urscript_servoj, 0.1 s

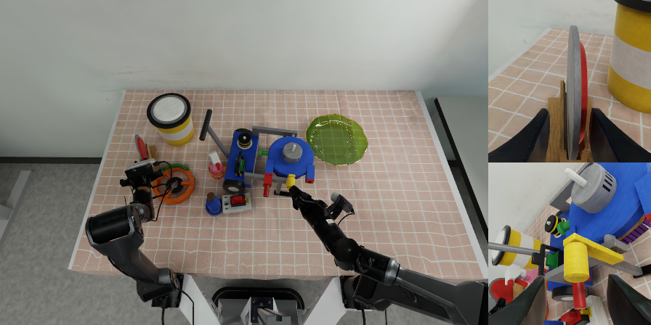R joints 62 59 -29 94 -35 -21, 246 -107 207, 83 37 -41, -10 -63 -77, 45. L joints 22 104 -29 4 -57 -5, 405 432 97, 92 28 -28, 29 -96 1, 29. Camera -42 36 947, 47 2 -88, 1 -100 -2
servoj([1.0795, 1.0257, -0.4993, 1.6471, -0.6039, -0.3606]) # right
rq_move(142) # right
servoj([0.3769, 1.8229, -0.5059, 0.0744, -0.9945, -0.0853]) # left
rq_move(181) # left

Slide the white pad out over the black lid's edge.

rq_move(139) # right
servoj([0.3652, 1.8245, -0.5043, 0.0643, -0.9984, -0.0865]) # left
rq_move(180) # left
